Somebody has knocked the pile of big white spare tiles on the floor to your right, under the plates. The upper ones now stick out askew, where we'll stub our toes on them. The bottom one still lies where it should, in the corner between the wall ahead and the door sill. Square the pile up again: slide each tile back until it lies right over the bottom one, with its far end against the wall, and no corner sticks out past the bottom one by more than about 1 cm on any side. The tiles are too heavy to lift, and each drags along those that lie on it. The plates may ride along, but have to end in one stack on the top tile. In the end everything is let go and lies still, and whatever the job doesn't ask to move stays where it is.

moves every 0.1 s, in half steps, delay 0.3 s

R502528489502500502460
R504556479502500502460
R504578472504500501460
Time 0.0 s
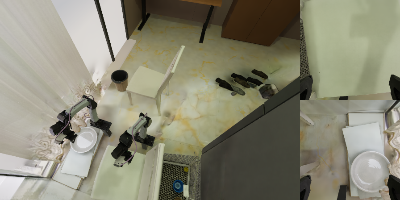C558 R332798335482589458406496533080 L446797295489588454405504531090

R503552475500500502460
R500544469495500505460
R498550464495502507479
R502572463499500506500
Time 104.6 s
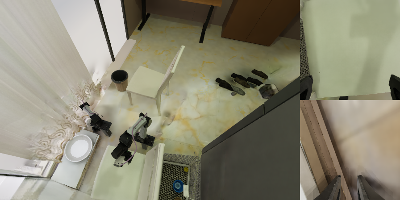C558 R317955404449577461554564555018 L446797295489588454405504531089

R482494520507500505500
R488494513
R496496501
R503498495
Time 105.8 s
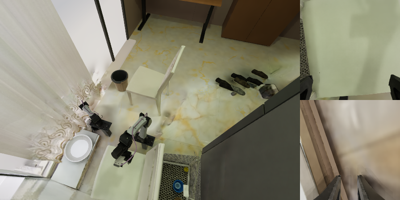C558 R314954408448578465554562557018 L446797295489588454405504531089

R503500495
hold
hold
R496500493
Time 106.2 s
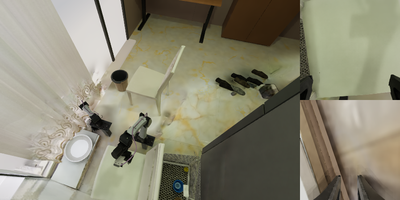C558 R314954407448577464553563557018 L446797295489588454405504531089

R491498488500502502500
R489498488
R491502488
R497506486
R501508484
R502510483
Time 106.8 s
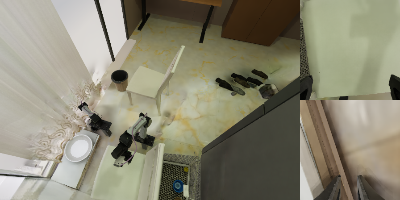C558 R313953406447577464553563557018 L446797295489588454405504531089

R503512485
R503514485
R503512485
R503510485
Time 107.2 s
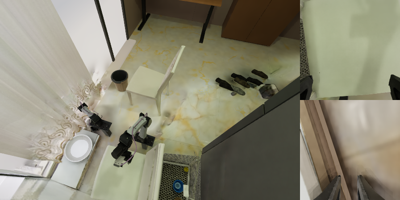C558 R312954406446577467553562558018 L446797295489588454405504531089

R503508485
R503510485
R503510485
R503508485
R503508485
R503510485
R503510485
R503508485
R503508485
R503508485
R503510485
R499510488498496498500
R496510491500494500500
R494512489498494500505
R493514487498492500505
R491516486498492500507
R488520484498490500507
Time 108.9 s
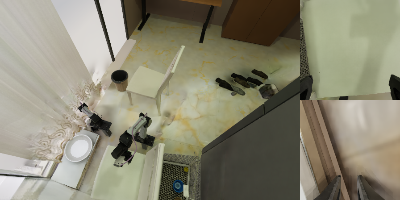C558 R312955406446577467553562558018 L446797295489588454405504531089

R492520481498490500509
R491522477498490500509
R491520477498490500511
R500500500500500500511
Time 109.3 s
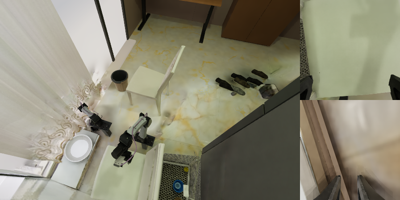C558 R312955406446577467553562558019 L446797295489588454405504531089

R500500500500500500506
R505508497
R505510497
R505510497
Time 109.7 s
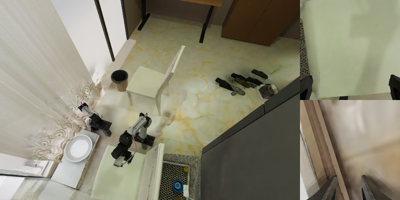C558 R312954407444576468553563557030 L446797295489588454405504531089

R505510497
R505510497
R505510497
R516486509
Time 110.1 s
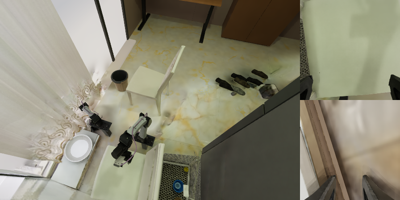C558 R312954407443576468552563557030 L446797295489588454405504531089

R525464521
R540436524500492482469
R537414529504484472469
R536406527508474463488
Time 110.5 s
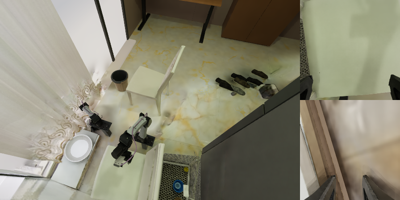C558 R315953408445577467553563557030 L446797295489588454405504531089

R546410523509472455500
R562416511505474448500
R574418500502474442500
R571418489506476443500
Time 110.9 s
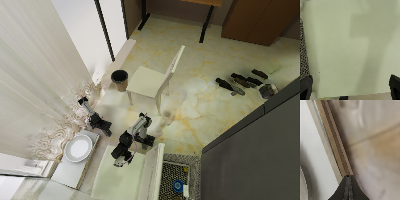C558 R318937414457584466556554563000 L446797295489588454405504531089

R564418482513476446500
R550420475525480454500
R538424477536486459500
R525434484544492466500
